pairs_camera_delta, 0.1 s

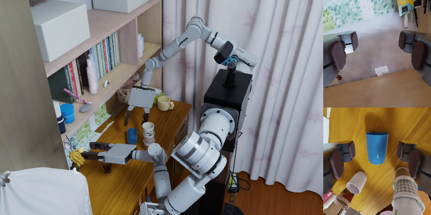R -181 118 2052, -25 85 47, 96 17 21, 101. L -423 236 1722, -94 -5 34, -34 28 -90, 101. Base. Camera 1369, 0 -83 -56

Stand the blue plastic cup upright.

R: position x=+0 y=+2 z=+2 | L: position x=+0 y=+0 z=+0 grip=-1
